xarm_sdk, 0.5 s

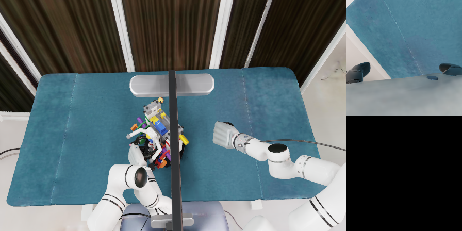R 392 -250 257, 13 -49 -86, 47 79 -38, 103, tips -15 69 143, -23 160 147, -24 69 86, -40 74 74, -55 78 62. L 445 65 160, 73 -64 -26, 66 75 -2, 44, tips -12 90 127, 3 130 151, 10 72 83, 28 75 80, 45 79 71. Camera -43 0 1238, 49 -2 -87, -6 -100 -1
right.set_servo_cartesian([392.2, -249.9, 257.0, -156.3, 19.5, 157.5])
right.set_gripper_position(829)
right.move_thumb(-14.9, 69.0, 143.1)
right.move_index(-23.0, 159.6, 147.3)
right.move_middle(-23.9, 68.8, 85.9)
right.move_ring(-39.5, 74.4, 73.5)
right.move_little(-55.4, 77.6, 62.1)
left.set_servo_cartesian([445.3, 65.0, 159.7, -176.2, 75.1, 142.6])
left.set_gripper_position(356)
left.move_thumb(-11.6, 90.2, 126.6)
left.move_index(2.6, 129.5, 151.4)
left.move_middle(10.2, 72.4, 83.3)
left.move_ring(28.4, 75.3, 79.8)
left.move_little(45.0, 79.3, 70.7)

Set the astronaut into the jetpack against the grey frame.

right.set_servo_cartesian([392.1, -249.9, 256.9, -156.3, 19.5, 157.5])
right.set_gripper_position(849)
right.move_thumb(-14.9, 69.5, 142.9)
right.move_index(-23.1, 158.8, 147.6)
left.set_servo_cartesian([455.3, 60.7, 162.0, -177.9, 73.5, 135.4])
left.set_gripper_position(0)
left.move_thumb(-11.5, 89.7, 127.1)
left.move_index(2.7, 129.3, 151.4)
